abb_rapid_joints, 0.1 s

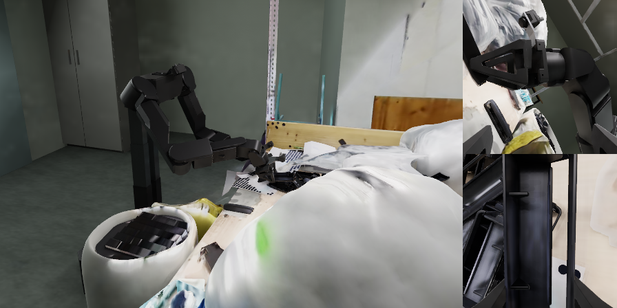R joints -50 22 52 -74 -72 -30 58, 589 -111 83, 40 39 -83, 11 -92 -38, 42. L joints 19 -11 -24 72 96 -31 -37, 483 11 130, 45 -86 25, -49 0 87, 72. Camera 984 -1733 795, -32 88 -34, 94 34 0
T_ROB_R: MoveAbsJ [-50.1,22.5,51.7,-73.8,-71.6,-29.8,57.8], vmax, fine, tool0;
T_ROB_R: g_MoveTo 41.7;
T_ROB_L: MoveAbsJ [19.2,-10.6,-24.4,72.1,95.9,-31.3,-36.6], vmax, fine, tool0;
T_ROB_L: g_MoveTo 71.7;

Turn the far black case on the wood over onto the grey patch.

T_ROB_R: MoveAbsJ [-44.6,25.1,44.0,-78.4,-75.2,-22.7,55.5], vmax, fine, tool0;
T_ROB_R: g_MoveTo 35.0;
T_ROB_L: g_MoveTo 72.1;
